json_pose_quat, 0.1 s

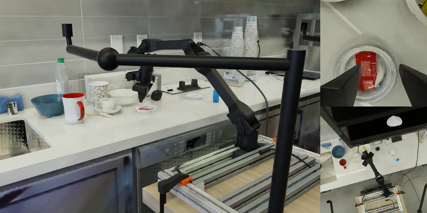R 483 123 56, 19 5 -98, 66 -75 9, 46. Camera -594 855 397, 76 -59 -28, -61 -79 0
{"arm": {"position": [0.483, 0.123, 0.056], "rotation": [0.012, 0.929, 0.356, 0.098], "gripper": 0.046}}

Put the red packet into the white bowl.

{"arm": {"position": [0.458, 0.121, 0.050], "rotation": [0.008, 0.913, 0.406, 0.042]}}
